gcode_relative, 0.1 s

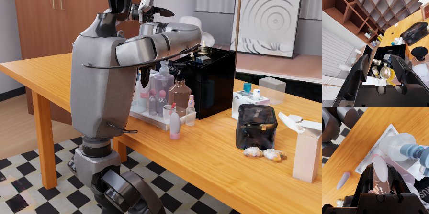R 185 73 140, 2 20 -98, 68 72 16, 27. L 322 105 340, 66 -73 -18, -61 -39 -69, 50. Camera -593 -972 530, 59 73 -35, 78 -63 1

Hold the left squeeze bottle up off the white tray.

T1 G91 G1 X0.2 Y0.1 Z2.9 A0.0 B0.0 C0.0 S11.9
